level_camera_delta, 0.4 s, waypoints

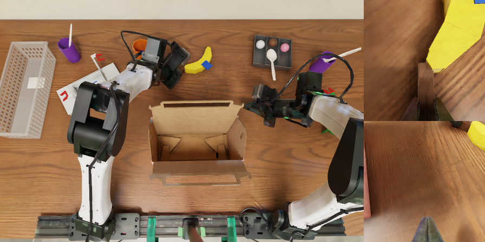R 211 710 295, -79 55 27, 29 -5 96, 0. L -13 771 449, 45 79 41, 69 -2 -72, 12. Camera 788, 1 94 33, 100 -1 0

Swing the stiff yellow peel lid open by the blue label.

R460513530492518504500 L501486484503520499488
